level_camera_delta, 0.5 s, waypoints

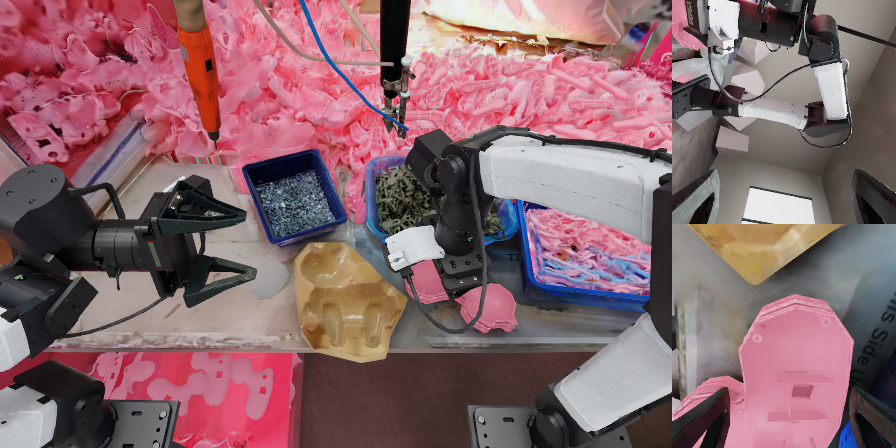R 167 589 315, 3 100 -5, -23 6 97, 77. L -108 392 242, 100 1 -1, 1 -96 28, 81. Camera 648, 0 82 57, 100 1 0

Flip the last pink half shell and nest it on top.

R499397504503499501501 L500500500500500500502
